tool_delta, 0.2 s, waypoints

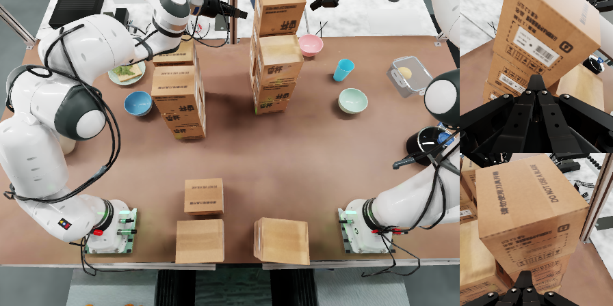R 295 586 788, -69 72 10, 19 5 98, 0. L 41 600 765, 85 48 23, 45 -42 -79, 1. Camera 1025, -1 93 36, 100 1 0

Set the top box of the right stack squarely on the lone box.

R515526510501502497500 L525491510497506499499
